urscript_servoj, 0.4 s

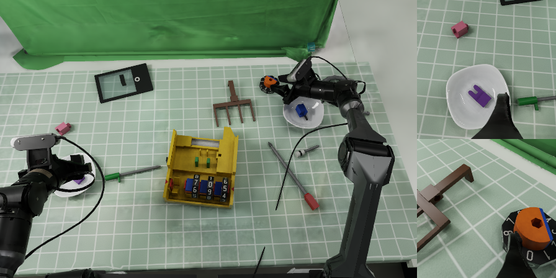R joints -12 149 -117 72 56 -103, 602 -232 39, 51 70 -50, 80 -60 -1, 44. L joints 7 54 -41 -1 41 1, 264 326 197, 64 8 -76, 12 -99 0, 52. Camera -1 -1 860, 44 0 -90, 0 -100 0
servoj([-0.2083, 2.6084, -2.0386, 1.2599, 0.9772, -1.7991]) # right
rq_move(142) # right
servoj([0.1279, 0.9500, -0.7182, -0.0161, 0.7166, 0.0234]) # left
rq_move(123) # left

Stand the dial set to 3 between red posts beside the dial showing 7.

servoj([-0.2185, 2.5847, -2.0188, 1.2678, 0.9998, -1.8172]) # right
rq_move(141) # right
rq_move(120) # left
